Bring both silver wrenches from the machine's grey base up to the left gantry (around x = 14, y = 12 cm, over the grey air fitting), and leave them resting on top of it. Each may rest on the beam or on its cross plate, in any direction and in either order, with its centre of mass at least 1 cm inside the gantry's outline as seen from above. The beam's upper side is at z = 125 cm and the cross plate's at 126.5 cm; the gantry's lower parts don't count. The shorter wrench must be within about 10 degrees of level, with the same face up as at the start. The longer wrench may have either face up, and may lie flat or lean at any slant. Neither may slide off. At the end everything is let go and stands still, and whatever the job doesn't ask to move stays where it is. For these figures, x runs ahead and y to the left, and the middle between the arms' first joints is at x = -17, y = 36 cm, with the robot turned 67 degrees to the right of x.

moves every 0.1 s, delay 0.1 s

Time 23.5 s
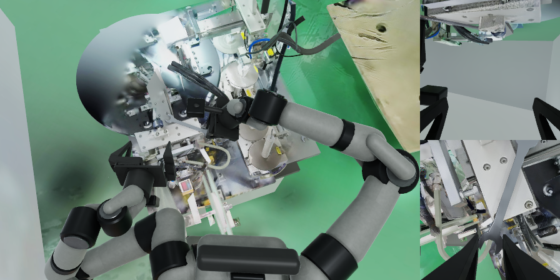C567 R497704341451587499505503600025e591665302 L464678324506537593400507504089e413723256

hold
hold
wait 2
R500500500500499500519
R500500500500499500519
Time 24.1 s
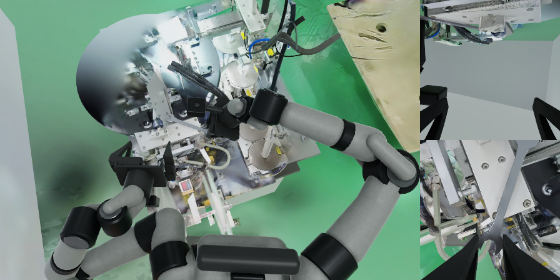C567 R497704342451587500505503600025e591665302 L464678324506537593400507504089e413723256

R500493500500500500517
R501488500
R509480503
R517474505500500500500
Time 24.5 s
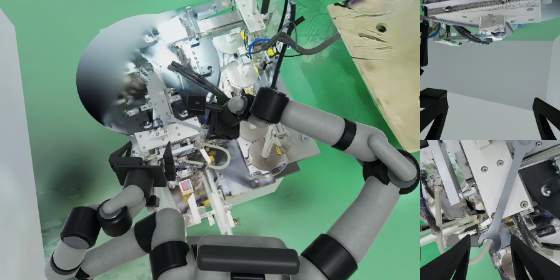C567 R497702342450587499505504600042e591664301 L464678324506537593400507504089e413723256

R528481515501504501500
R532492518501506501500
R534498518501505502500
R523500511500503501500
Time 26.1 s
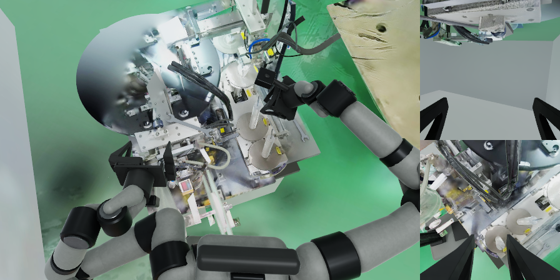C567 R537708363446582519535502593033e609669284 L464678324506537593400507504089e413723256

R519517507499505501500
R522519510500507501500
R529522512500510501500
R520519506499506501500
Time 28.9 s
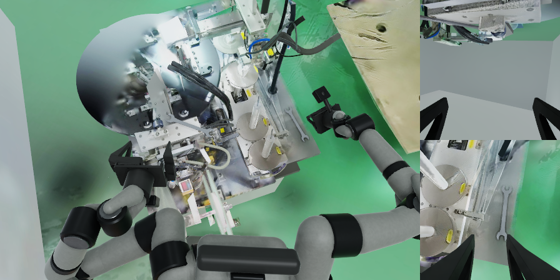C567 R587769387468580551587503550033e616694285 L464678324506537593400507504089e413723256

R500527509499503500500
R502530514499504499500
R502531520500504499500
R497524512
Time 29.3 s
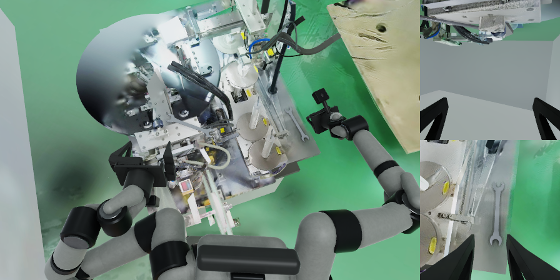C567 R590780392472581552590503544033e614703290 L464678324506537593400507504089e413723256

R495524513499501500500
R496527518
R494532521499501500500
R489524512
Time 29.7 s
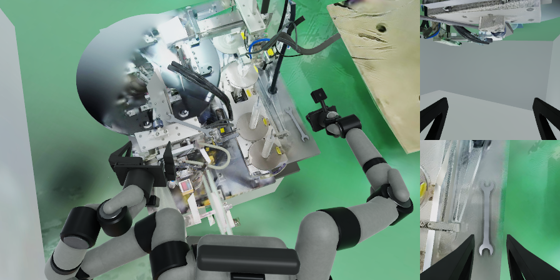C567 R593790398476582553592501540033e609711296 L464678324506537593400507504089e413723256

R486526508498499502500
R488529509499499501500
R490533510
R486527505499499501500
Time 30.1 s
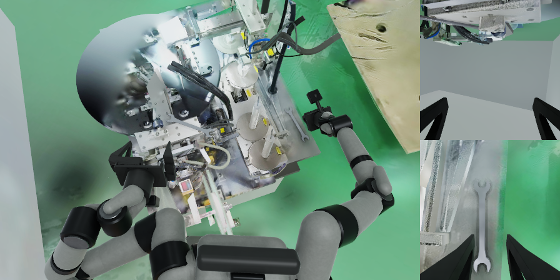C567 R592801402477582552592501539033e603718301 L464678324506537593400507504089e413723256

R487522502
R490517502
R492516501
R492513501
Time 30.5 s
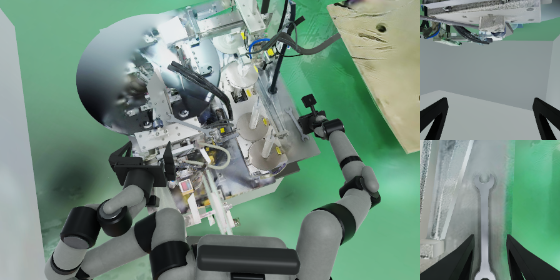C567 R590810403478583552592501538033e598723304 L464678324506537593400507504089e413723256

R492513499
R493509500
R493507501
R494507501
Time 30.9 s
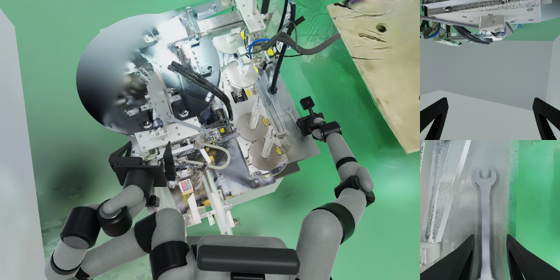C567 R589814403477583552592501538033e596726305 L464678324506537593400507504089e413723256

R494508500
R494508500
R494505500
R493502501
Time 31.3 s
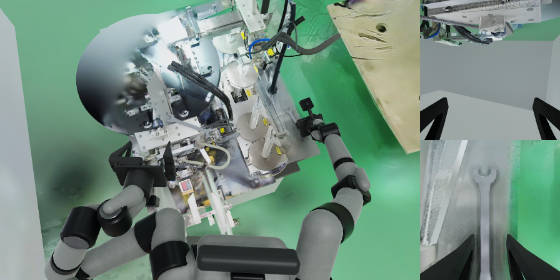C567 R589816403477583552592501538033e594727306 L464678324506537593400507504089e413723256

R494500501
R494500501
R495500501
R495500501
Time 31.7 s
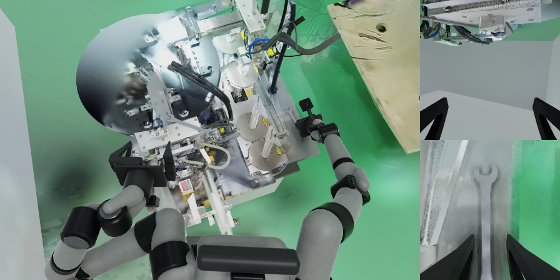C567 R589817403477583551592502538033e594727306 L464678324506537593400507504089e413723256

R496500501
R498501500
hold
hold
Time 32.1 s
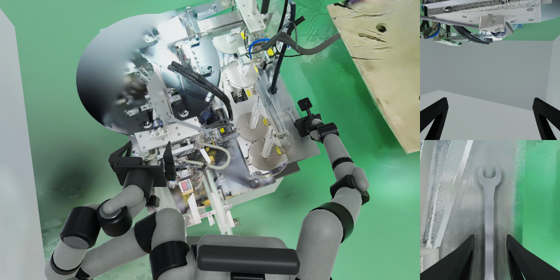C567 R588817403476582551592502539033e593727306 L464678324506537593400507504089e413723256

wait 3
R499502500
R499505499
R498507499
R499508499
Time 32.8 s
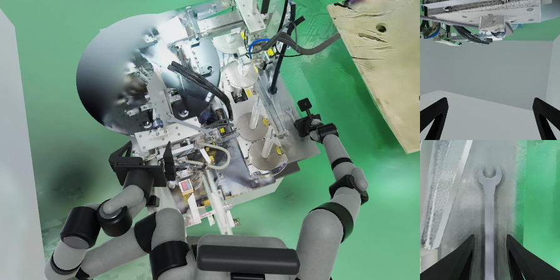C567 R588818403476582551592502539033e593728306 L464678324506537593400507504089e413723256

R498506500
R498504500
R499503500
R500502500
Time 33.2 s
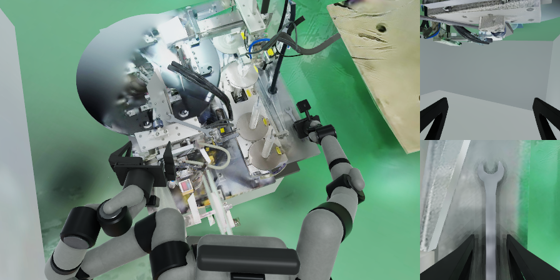C567 R588820403476582551592502539033e591729307 L464678324506537593400507504089e413723256

R500502500
R499502500
hold
R499502499
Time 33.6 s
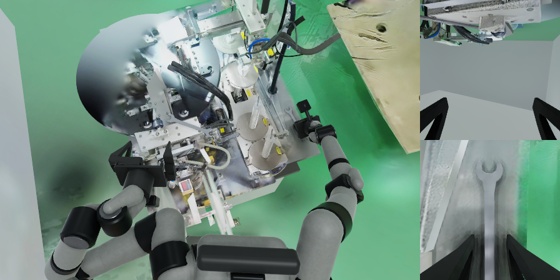C567 R588821403476582551592502539033e590729307 L464678324506537593400507504089e413723256

R499502499
hold
R499502499
R499502499
R499502499
R499502499
R499502499
R499501499
R499502499500500500467
R499502499500500500467
R498502499499500500481
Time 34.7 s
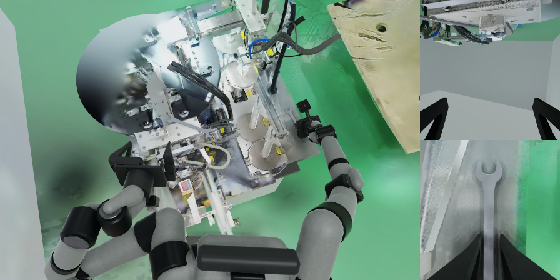C567 R588821404476582552592502539015e590729308 L464678324506537593400507504089e413723256

R499501498499500500491
R499501499500500500491
R500500499500501500491
R502497498
R500492499
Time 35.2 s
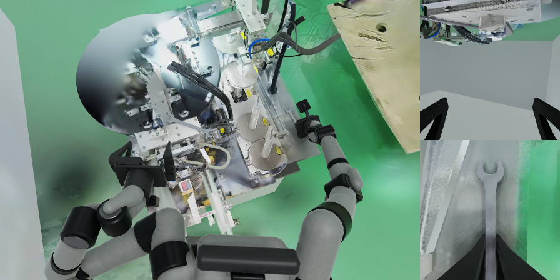C567 R587821404476582552592502539011e591729307 L464678324506537593400507504089e413723256

R502480500
R509467503
R514451500502500499491
R516436500503499499491
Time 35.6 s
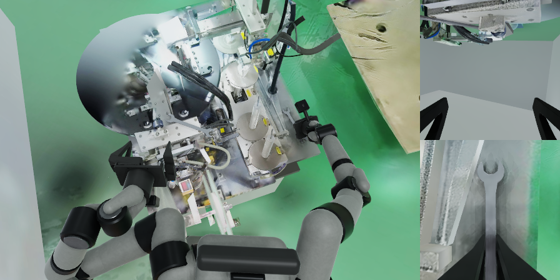C567 R585815401473583549591505540011e596726304 L464678324506537593400507504089e413723256

R515433491503499499491
R515436483503499499491
R508441476503497499491
R506442475503496499491
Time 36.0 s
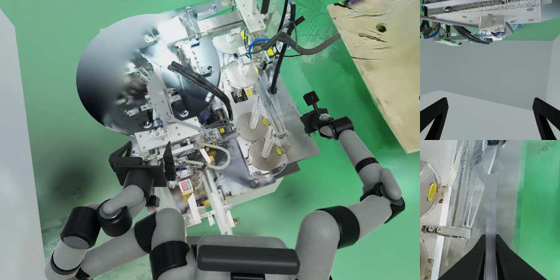C567 R586792396470581551590505544010e609713296 L464678324506537593400507504089e413723256

R500440478503494499491
R497440480502493499491
R491439482502492499491
R486439482501490500491e508467480
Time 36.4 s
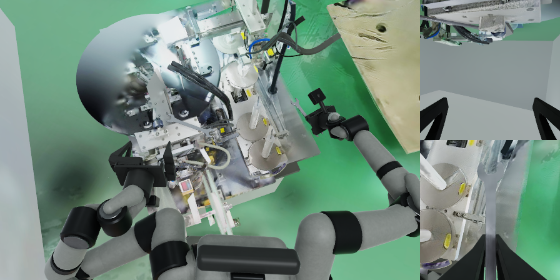C567 R584771387466580550585503552010e616698286 L464678324506537593400507504089e413723256

R481440483501489500491e505471483
R479441485501489500491
R475442485501488500491
R472440487502486500491
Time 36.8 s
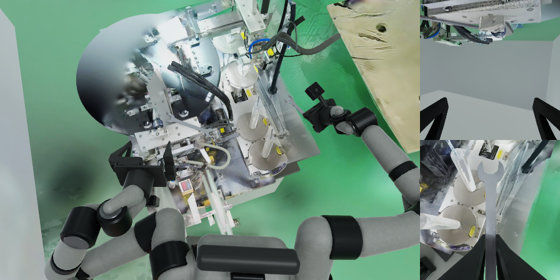C567 R575751379458580543576504565010e618687280 L464678324506537593400507504089e413723256

R468443486501485499491
R466447485501486498491
R462450486502485498491
R456452485502484499491
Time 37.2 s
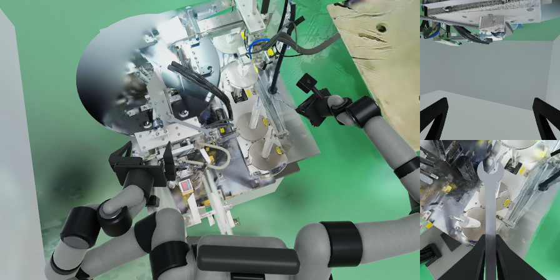C567 R564731374452581534563505578010e616679279 L464678324506537593400507504089e413723256

R452455486501484499491
R451457487501484498491
R448460489502484499491
R446462490502485499491
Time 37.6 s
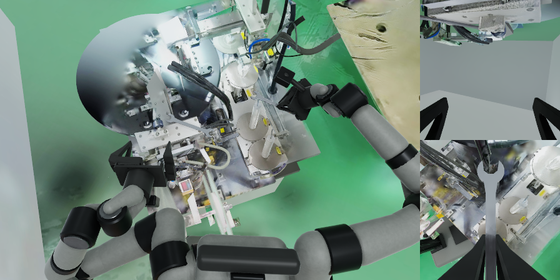C567 R545716369446581522544505589010e612675285 L464678324506537593400507504089e413723256

R453469494502489499491
R460475497502491499491
R465478498501492499491
R477484499501495500491
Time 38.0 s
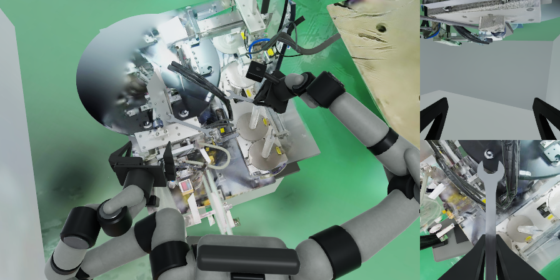C567 R528706367444582514530505595010e605673294 L464678324506537593400507504089e413723256

R474485498501495500491e485499515
R470485499501495499491
R463482500502493500491
R472487497501494500491
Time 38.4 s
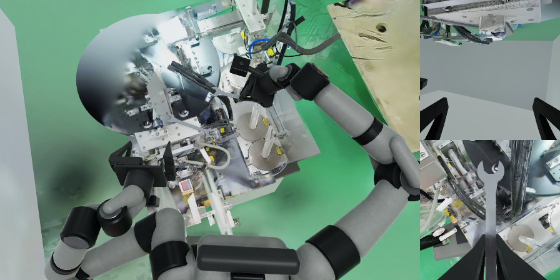C567 R517701367443582510523504597010e599673300 L464678324506537593400507504089e413723256

R474488500501495499491
R470489501501495499491
R463486501501495499491
R472490497501495500491
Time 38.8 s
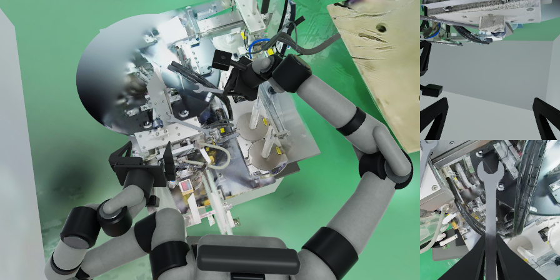C567 R506697369443582506517504598010e590671306 L464678324506537593400507504089e413723256

R473491499501496499491
R469492501501496499491
R463490503501495500491
R470492496501494500491
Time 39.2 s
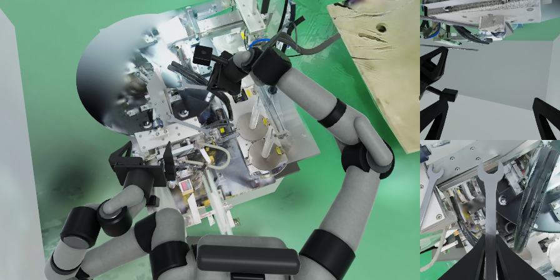C567 R495695370442582503512505599010e581669310 L464678324506537593400507504089e413723256

R471495499501495500491
R468497501501496499491
R463498503501496499491
R468498494501495500491
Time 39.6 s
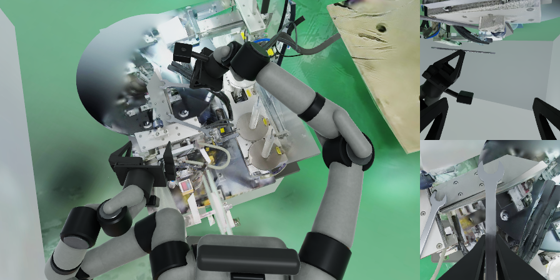C567 R483694372442582500507505600010e571668314 L464678324506537593400507504089e413723256

R471503495502496500491
R471510499502497500491
R471513502502498500491
R474510497501497500491
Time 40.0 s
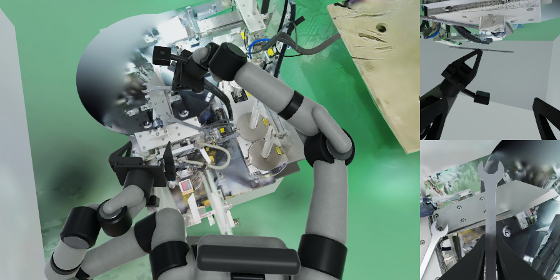C567 R472696370442582497502505600010e562669316 L464678324506537593400507504089e413723256

R483511499
R489512501
R492514501
R493511500502499499491
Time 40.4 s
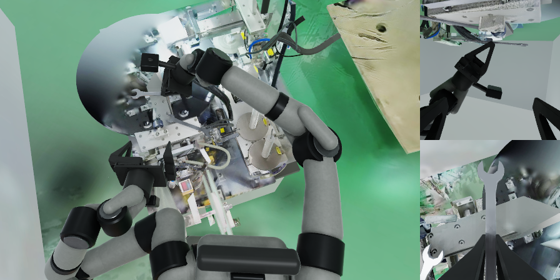C567 R465701370442582496500505600010e557671317 L464678324506537593400507504089e413723256

R495505499
R496504500
R498504502
R498506501
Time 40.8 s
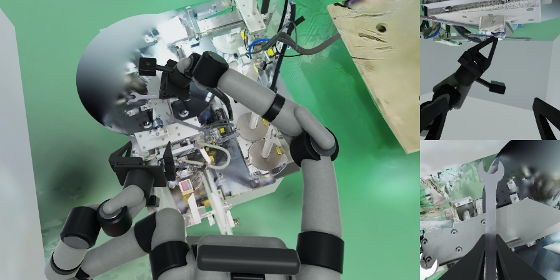C567 R464704370443582495499505600010e556673318 L464678324506537593400507504089e413723256

R497505501
R498503501
R498502500
R498503500
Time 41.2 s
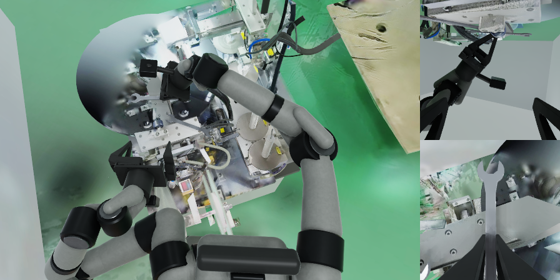C567 R464707370443582496500505600010e556674319 L464678324506537593400507504089e413723256

R498502500
hold
R498497500
R498497500
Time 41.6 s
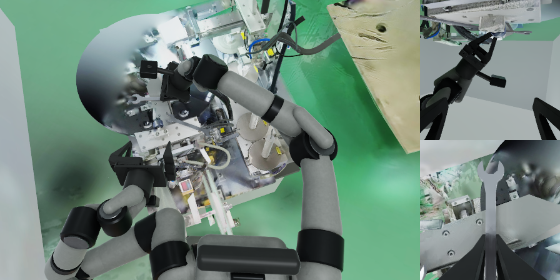C567 R464708370443582496500505600010e556675319 L464678324506537593400507504089e413723256

R498497500
hold
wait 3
R500500500500500500518
R500500500500500500518
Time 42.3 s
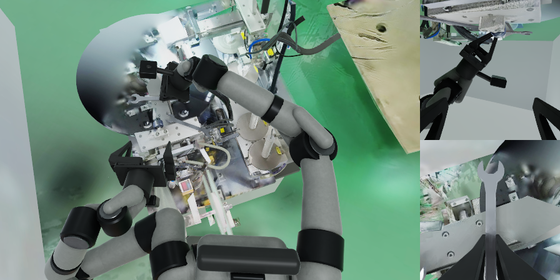C567 R463708370443582496500504600011e556675319 L464678324506537593400507504089e413723256

R501494500500500501515
R502487500
R507474500500500502500
R512463501499501503500
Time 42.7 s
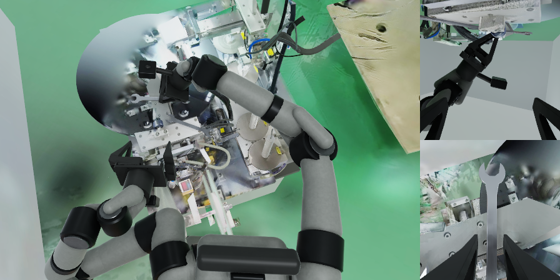C567 R463706370443582497499503600026e557674318 L464678324506537593400507504089e413723256

R524456503499501505500
R533455503498501507500
R536460504498501507500
R533467504498501507500
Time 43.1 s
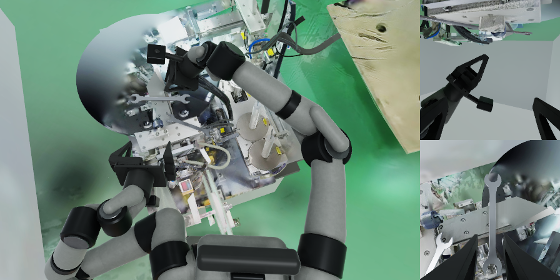C567 R471690370437578498499502600026e562669316 L464678324506537593400507504089e413723256

R519482500498500504500
R508492499
R502498498
R501499497
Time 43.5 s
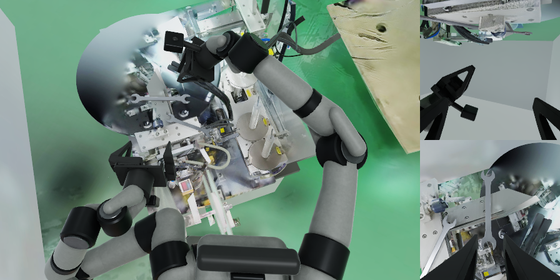C567 R478683372434575499501502600026e568667314 L464678324506537593400507504089e413723256

R501499498
R501499497
R500499498
hold
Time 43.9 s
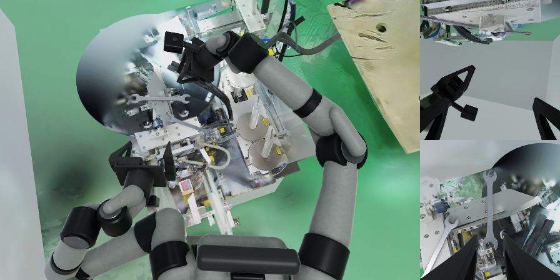C567 R478683371434575498500503600026e568667314 L464678324506537593400507504089e413723256

hold
hold
hold
hold
